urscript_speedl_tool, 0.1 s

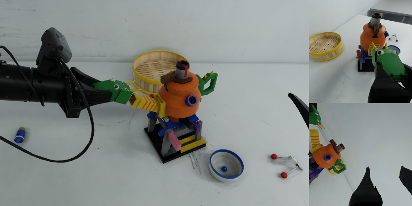R 220 178 238, -44 -11 89, 51 -85 15, 56. L -99 280 341, 80 44 40, 45 -1 -89, 30. Camera 515, 1 67 74, 100 -1 0

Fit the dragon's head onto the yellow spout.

speedl(in_tool([0.000, 0.000, 0.000, 0.00, 0.00, 0.00]), a=5) # right
rq_move(109) # right
speedl(in_tool([-0.004, -0.001, 0.004, 0.00, 0.00, 0.00]), a=5) # left
rq_move(207) # left
